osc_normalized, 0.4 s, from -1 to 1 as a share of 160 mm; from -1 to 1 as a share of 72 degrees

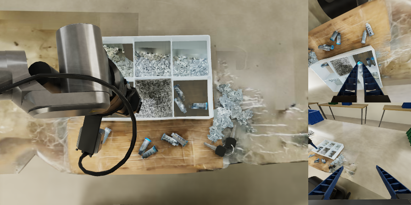R 241 -413 239, 75 31 -59, 39 -92 0, 101. L 320 78 66, -2 -8 -100, 27 96 -8, 12. Camera 190 -2 893, 15 0 -99, 2 -100 0

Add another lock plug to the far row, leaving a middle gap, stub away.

[0.000, 0.000, 0.000, 0.000, 0.000, 0.000, -1.00, 0.103, 0.013, -0.097, -0.035, 0.005, 0.174, 0.89]
